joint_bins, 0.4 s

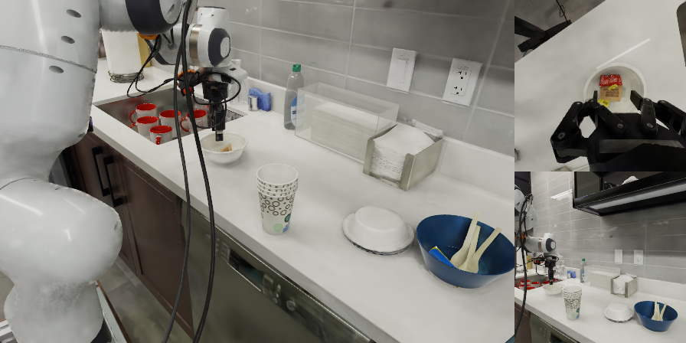R joints 32 28 8 -96 -4 124 64, 522 424 85, -1 1 -100, 38 93 1, 70. Camera 13 -455 539, 52 69 -50, 80 -60 0

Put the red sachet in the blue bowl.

129 128 128 128 127 129 129 202
